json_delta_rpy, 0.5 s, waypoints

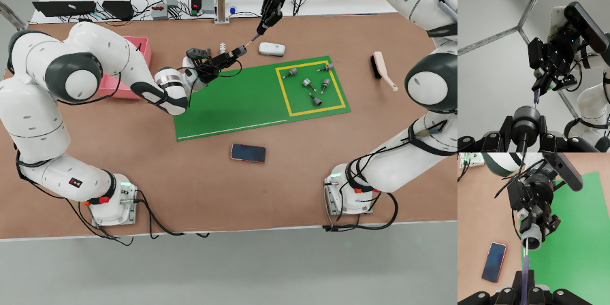R 445 -116 436, -28 39 -88, 96 8 -27, 10. L 425 -42 358, 14 -83 54, -54 40 74, 32. Camera -174 26 1018, 31 -2 -95, -4 -100 1

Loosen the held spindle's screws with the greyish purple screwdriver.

{"right": {"position": {"x": -8.2, "y": -3.6, "z": 2.0}, "rotation": {"roll": 1.1, "pitch": -10.1, "yaw": 6.3}, "grip": 0.00}, "left": {"position": {"x": -6.4, "y": -9.7, "z": 2.0}, "rotation": {"roll": -5.9, "pitch": 15.1, "yaw": -14.3}, "grip": 0.00}}
